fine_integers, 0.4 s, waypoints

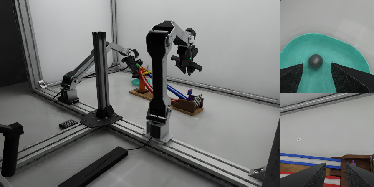R 376 -218 207, 60 15 -79, -2 -98 -21, 27. L 577 237 39, 31 -50 -81, -87 -50 -2, 39. Camera -594 -693 500, 72 59 -36, 63 -78 0
37599,-21751,20744,-28014,1270,-9224,2659,57656,23681,3884,23631,-13785,7929,3938

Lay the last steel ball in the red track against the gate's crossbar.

37598,-21757,20734,-28017,1273,-9242,2632,58615,22410,2043,23777,-13770,7967,3810
